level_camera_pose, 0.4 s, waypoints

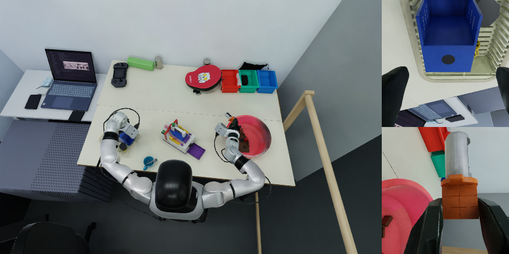R 239 894 508, 20 28 94, 28 -93 22, 29. L -345 946 476, -22 97 13, -49 1 -87, 73. Camera 1083, 2 88 47, 100 -2 0
R560723377520528594528407522029 L414736369478597513451501413073

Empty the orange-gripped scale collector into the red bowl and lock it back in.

R590732379548523585529405509016
